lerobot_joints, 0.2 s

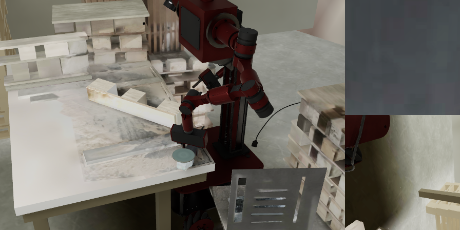R joints 35 -91 -107 -59 -163 56 85, -110 -273 -108, 85 2 -52, 51 -21 83, 91. L joints -7 22 41 -122 -91 57 85, 296 472 53, -19 -19 -96, -72 70 0, 58. Camera 1002 1906 1270, -33 -78 -54, -92 39 0
{"right_j1.pos": 34.7, "right_j2.pos": -91.0, "right_j3.pos": -107.1, "right_j4.pos": -59.3, "right_j5.pos": -163.4, "right_j6.pos": 56.4, "right_j7.pos": 84.9, "right_grip.pos": 99, "left_j1.pos": -6.9, "left_j2.pos": 22.3, "left_j3.pos": 41.2, "left_j4.pos": -122.3, "left_j5.pos": -90.6, "left_j6.pos": 57.0, "left_j7.pos": 85.0, "left_grip.pos": 64}

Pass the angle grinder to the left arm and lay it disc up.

{"right_j1.pos": 35.1, "right_j2.pos": -91.0, "right_j3.pos": -107.5, "right_j4.pos": -58.1, "right_j5.pos": -163.2, "right_j6.pos": 57.5, "right_j7.pos": 85.2, "right_grip.pos": 100, "left_j1.pos": -6.9, "left_j2.pos": 22.3, "left_j3.pos": 41.2, "left_j4.pos": -122.3, "left_j5.pos": -90.6, "left_j6.pos": 57.0, "left_j7.pos": 84.9, "left_grip.pos": 19}
